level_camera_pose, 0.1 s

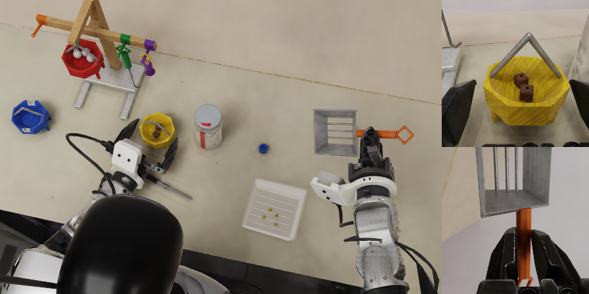R 239 771 307, 13 27 95, -44 -85 30, 12. L -126 955 386, 45 12 89, 89 0 -45, 82. Camera 992, 0 94 35, 100 0 0
R560693327513527595456415530012 L469739347545512589589500455082

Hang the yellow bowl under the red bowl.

R560693327513526595456415530000 L469739347545512589589500455078
